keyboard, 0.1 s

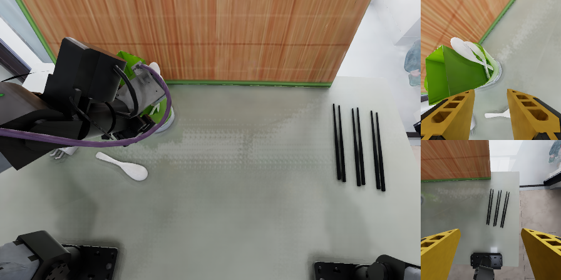R 359 231 195, 0 89 45, 100 3 -6, 93. L -163 382 254, 14 79 59, 65 38 -66, 47. Camera 543, -2 90 43, 100 3 0

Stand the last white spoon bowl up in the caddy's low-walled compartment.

L> a3 f4 s6 k2 e3 j2
